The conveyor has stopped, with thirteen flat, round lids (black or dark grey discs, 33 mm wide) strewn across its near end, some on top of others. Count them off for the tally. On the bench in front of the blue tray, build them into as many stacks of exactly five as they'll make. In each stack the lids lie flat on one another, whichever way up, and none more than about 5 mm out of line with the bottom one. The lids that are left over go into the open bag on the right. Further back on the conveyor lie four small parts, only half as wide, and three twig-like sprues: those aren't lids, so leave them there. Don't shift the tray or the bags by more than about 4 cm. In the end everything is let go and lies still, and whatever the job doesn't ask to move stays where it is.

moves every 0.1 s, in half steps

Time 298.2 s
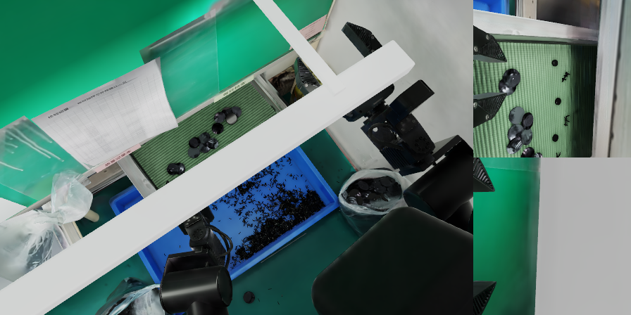C573 R532649354440486579580495560103e619697243 L463748313464561570587494549040e498703185

hold
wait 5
L495502509
L491502518
L484504533
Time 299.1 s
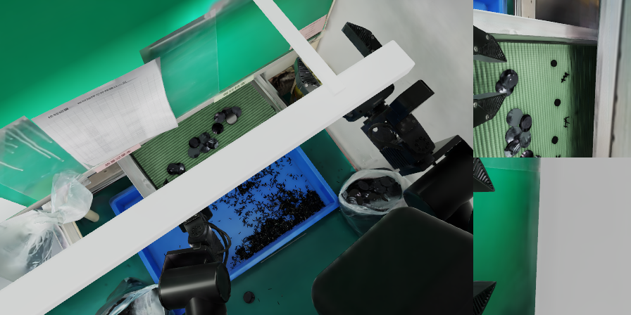C573 R532649354440486579580495560103e619697243 L461749315464562570587495549040e497703188

L480508545e459500539
L481512544e454498535
L477516533
L488518521
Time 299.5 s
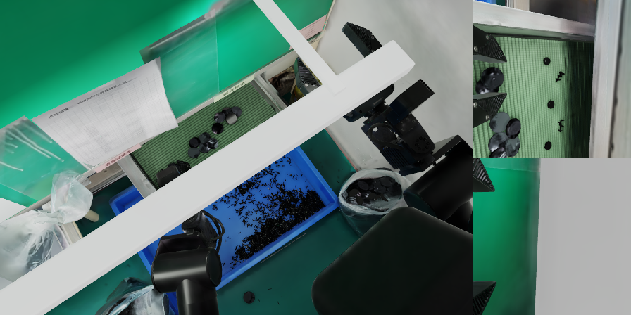C573 R532649354440486579580495560103e619697243 L458752322464561570587495549040e491703194

L493516515
L500510510e475496506
L502506507e470494502
L496502502499502502485
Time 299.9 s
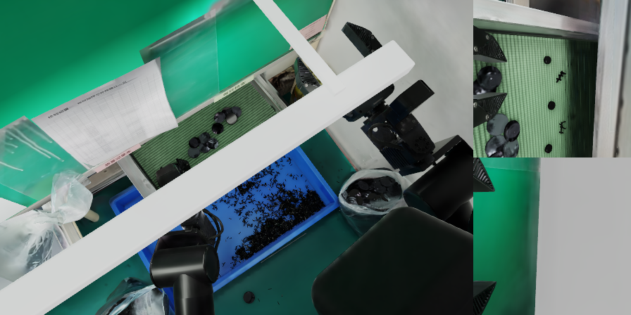C573 R532649354440486579580495560103e619697243 L457754324464561570587495549039e487702195

L499500502500500500485
L500500500500500500488
L503500500500500500495
L503500500500500500495
L503500500500500500494
L502500501500500500504
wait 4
L501492498
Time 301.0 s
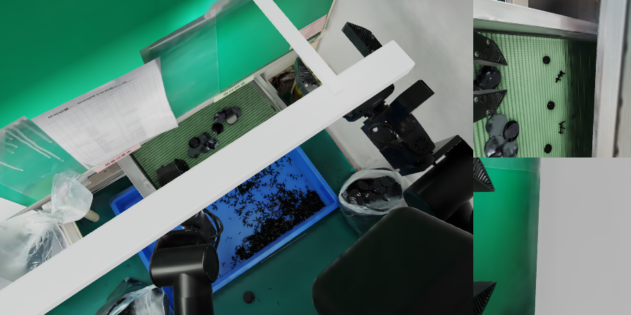C573 R532649354440486579580495560103e619697243 L457754324464561570587495549031e487702195

L501484496
L510466485
L512454471
L533466439e495492435
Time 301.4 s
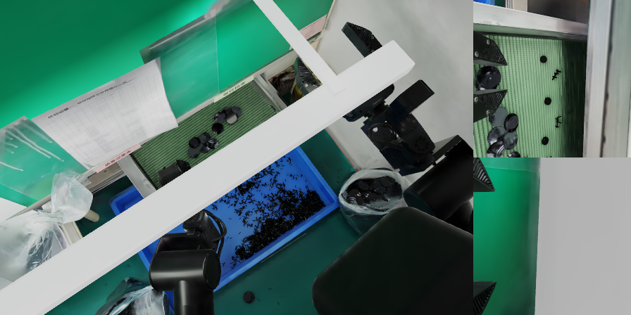C573 R532649354440486579580495560103e619697243 L460747320464561570587495549031e487701190

L549484411500504500500e502486407
L570508388497510500500
L578516378497512500500
L580534372496514502500
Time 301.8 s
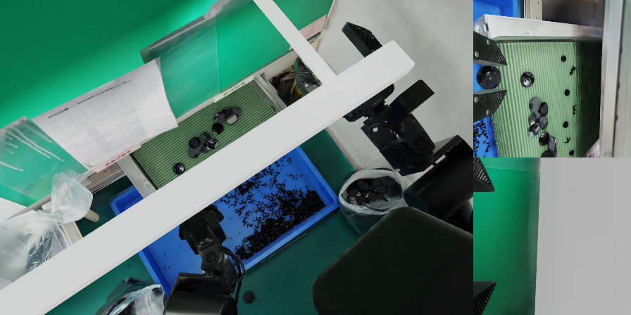C573 R532649354440486579580495560103e619697243 L472746300467560573590495544031e488696169

L580544372496516502500
L583554372494516501500
L582558373493516502500e516436408
L583562375493518502500e519438421
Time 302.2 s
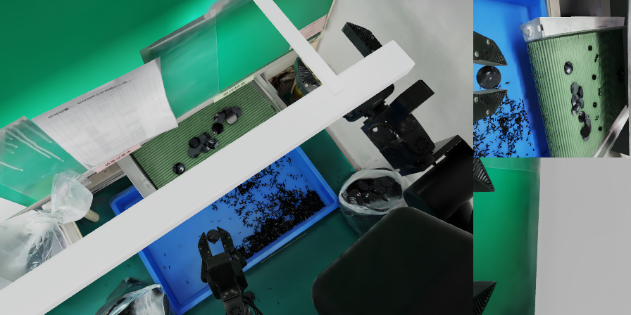C573 R532649354440486579580495560103e619697243 L487754278473559576594499534031e490685150

L582566373493516499500
L579570374493514499500
L576572377494514501500
L567592392494510501500
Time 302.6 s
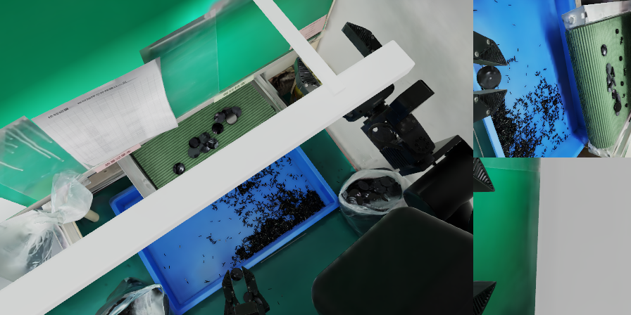C573 R532649354440486579580495560103e619697243 L502767255480560578597500525031e493677141

L556610406496508499500e550510501
L537612440e558532523
L518610464
L503584490
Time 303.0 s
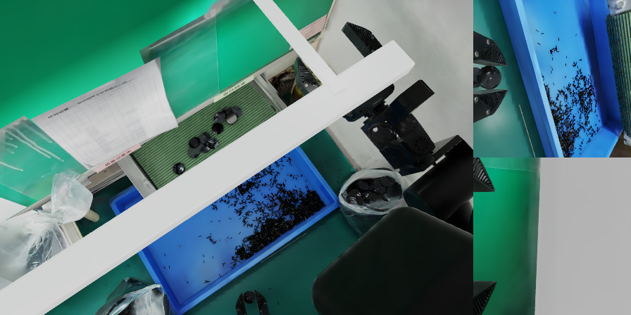C573 R532649354440486579580495560103e619697243 L509788243482561577597500522031e502682145

L499564502
L498540506
L498524506
L498510506
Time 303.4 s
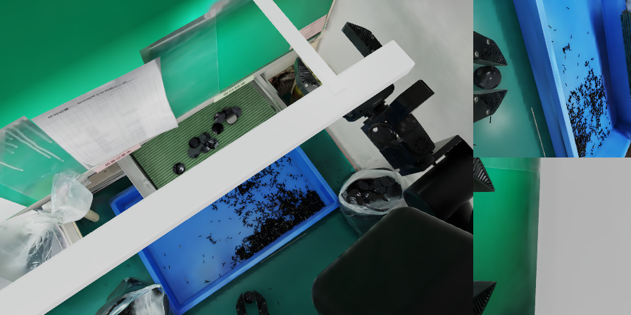C573 R532649354440486579580495560103e619697243 L509796243482561577597500523031e505687150

L498502503
hold
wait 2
L500504500
L501510498
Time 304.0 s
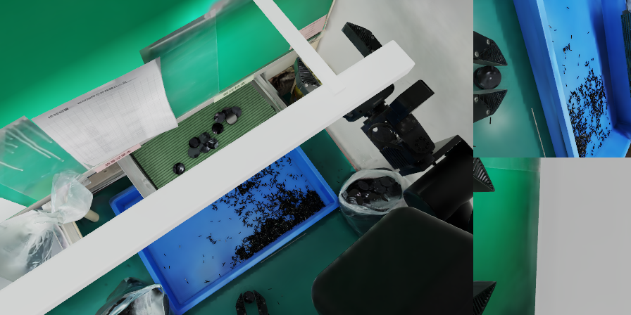C573 R532649354440486579580495560103e619697243 L509796243482561577597500523031e505687151

L501512498
L502508501
L500502503500500500514
L500500503500500500511
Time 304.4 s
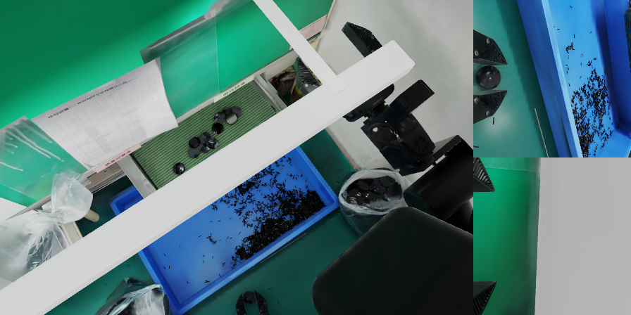C573 R532649354440486579580495560103e619697243 L509798243482561577597500523036e505688152

L499500502500500500508
hold
hold
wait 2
L499488502
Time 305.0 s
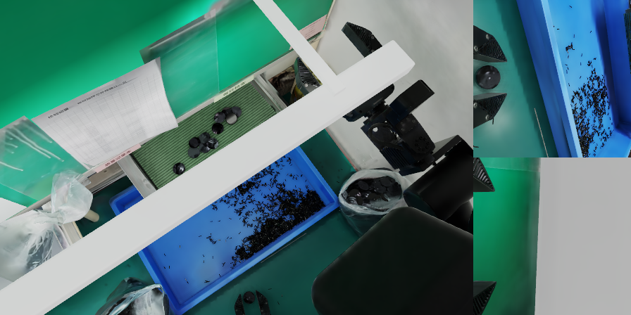C573 R532649354440486579580495560103e619697243 L509797243482561577597500522041e505687151

L499476502
L497448498
L495428496
L490402510
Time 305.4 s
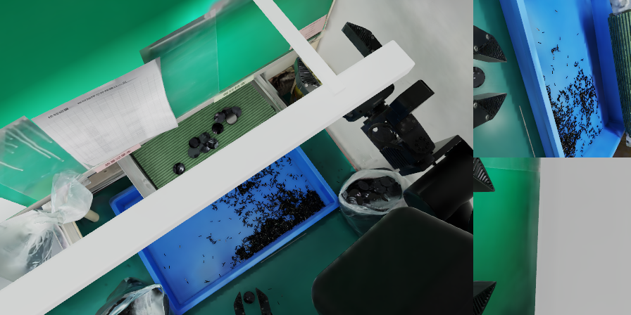C573 R532649354440486579580495560103e619697243 L508786245482561577597500523041e502682145

L484390520
L466390550500494500500e486458463
L454400571500490500500e500480484
L442416594503486500500
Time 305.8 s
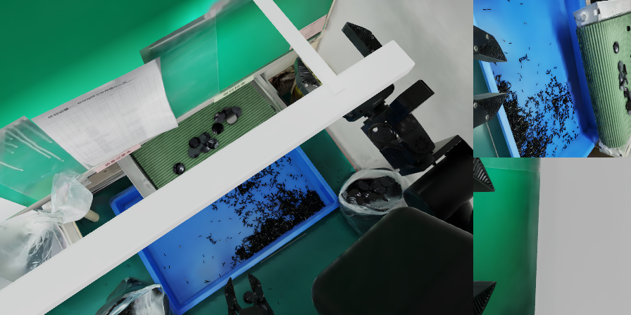C573 R532649354440486579580495560103e619697243 L501767256479563575596500527041e499676140

L434432606503486500500
L427438618503486502500
L424436623506486502500
L424438626506486502500e524570583
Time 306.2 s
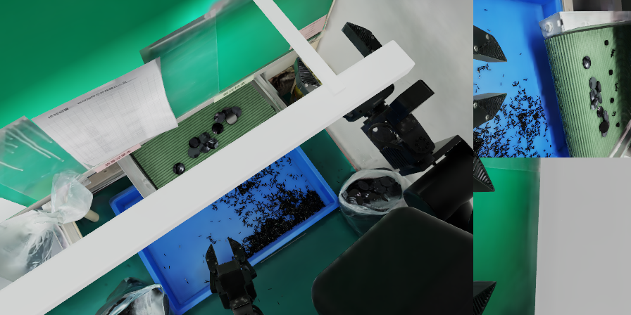C573 R532649354440486579580495560103e619697243 L489757277473564572594501535041e500686150

L421440626505486504500e523572597
L422446629506486502500
L419454629506490502500
L427472616504494501500
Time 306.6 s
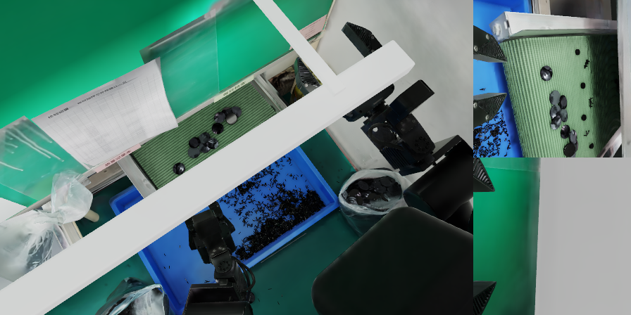C573 R532649354440486579580495560103e619697243 L475750300467563571591501541041e501698170

L434480603
L453492573
L466494550e460508548
L484500523e468502521
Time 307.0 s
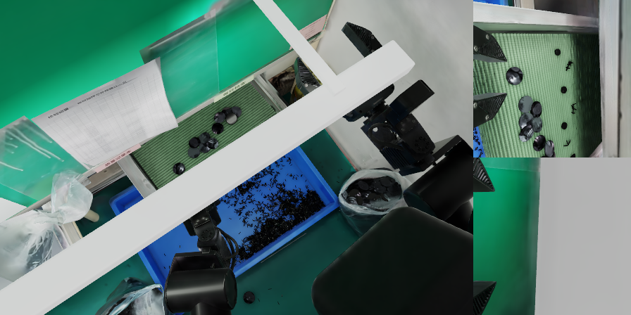C573 R532649354440486579580495560103e619697243 L467748313467562571590500543041e496702184

L488498509
hold
hold
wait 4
L495504509
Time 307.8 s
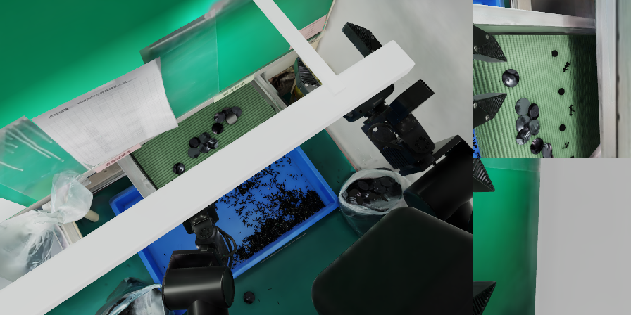C573 R532649354440486579580495560103e619697243 L466748314466562571591501543041e494702185

L491506518
L484510536
L482514549
L483518545e468500541
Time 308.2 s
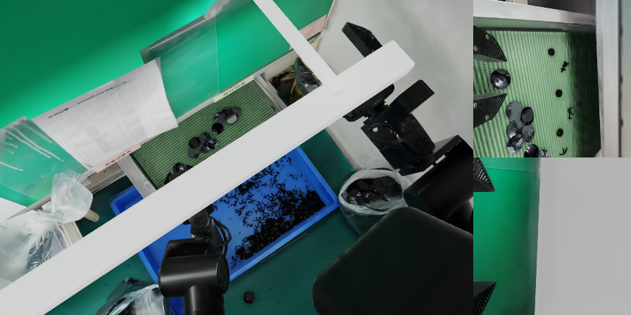C573 R532649354440486579580495560103e619697243 L463752320466562571590500543041e492703191

L486518537e465496531
L484520520
L492516514
L497512508
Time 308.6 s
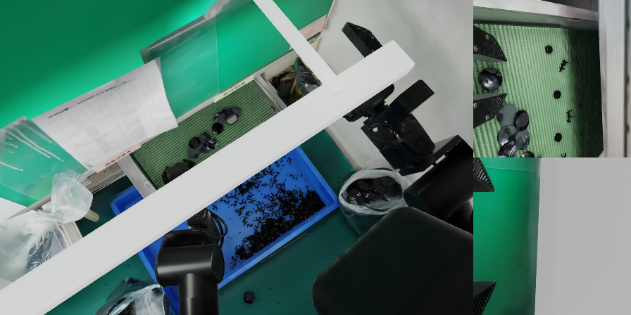C573 R532649354440486579580495560103e619697243 L461755324466562571590501543041e488702195

L499506507
L502502504500500500484e483496502
L503502502500500500484e484496500
L498502499500502500488
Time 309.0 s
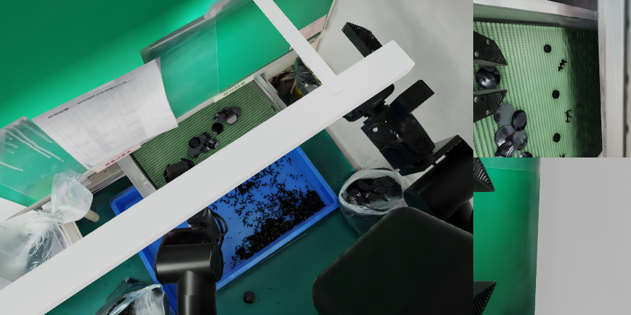C573 R532649354440486579580495560103e619697243 L461755325466561571590501543032e486702196

L501504498498500499494
L501504498498500499494
L501504498500500500494
L501504498500500500504
